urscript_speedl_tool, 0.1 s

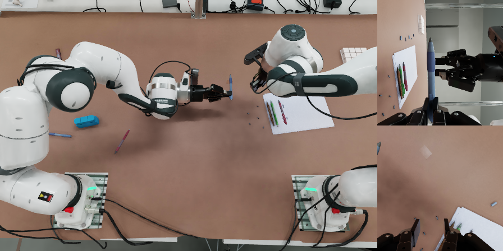R 316 893 482, 1 100 3, 83 -3 56, 40. L 180 893 446, 100 0 -2, 0 -100 0, 10. Camera 1038, 0 95 32, 100 0 0

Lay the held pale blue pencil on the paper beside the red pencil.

speedl(in_tool([0.064, -0.099, -0.061, -0.02, 0.01, 0.73]), a=5) # right
rq_move(139) # right
speedl(in_tool([0.000, 0.000, 0.000, 0.00, 0.00, 0.00]), a=5) # left
rq_move(255) # left
